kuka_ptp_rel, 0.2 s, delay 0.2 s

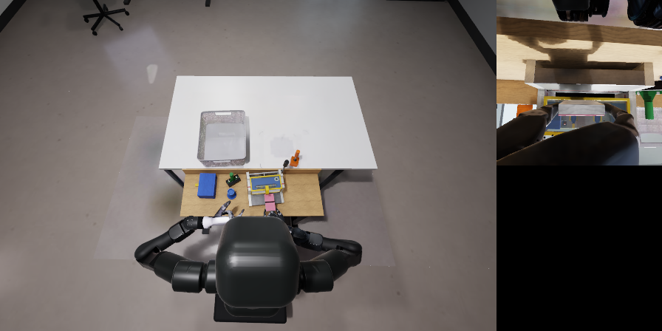R joints -15 -47 77 -23 -137 14 11, 286 -120 1, 87 7 -49, -10 99 -2, 52, tips -17 86 169, -19 155 180, -22 93 113, -40 97 114, -58 100 109. L joints -13 52 -44 -33 136 5 34, 279 76 146, 88 -47 -3, -47 -88 5, 68, tips -12 95 158, -13 184 161, 3 107 105, 22 112 108, 41 115 108. Camera 80 18 1116, 40 -1 -92, 0 -100 1

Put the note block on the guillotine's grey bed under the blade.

R: PTP_REL {A1 0.71, A2 1.16, A3 -0.17, A4 1.77, A5 -1.81, A6 1.53, A7 -0.38}
R: GRIP(6.4)
L: GRIP(74.0)
